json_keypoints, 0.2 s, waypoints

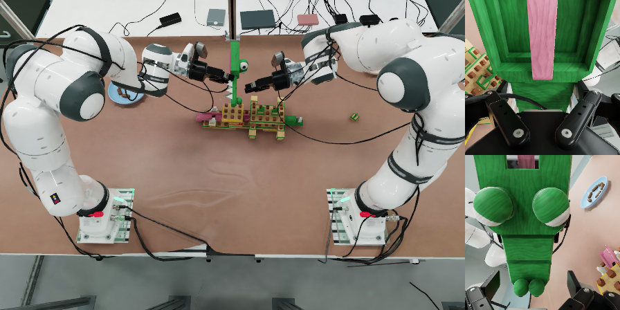R 400 -56 259, -21 97 -13, 50 -1 -87, 88. L 424 -12 285, -23 -96 -14, -50 -1 87, 82. Camera -268 -27 1087, 42 2 -91, 0 -100 -2
{"right": {"points": [424.8, -172.7, 274.6, 372.8, -56.1, 306.4, 426.5, -56.8, 212.4]}, "left": {"points": [451.0, 103.4, 301.9, 398.2, -12.7, 329.2, 449.3, -11.7, 240.7]}}

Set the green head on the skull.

{"right": {"points": [424.9, -172.8, 274.9, 372.8, -56.0, 306.5, 426.7, -56.9, 212.3]}, "left": {"points": [454.8, 99.1, 292.7, 410.7, -16.3, 303.2, 441.8, -16.4, 249.5]}}
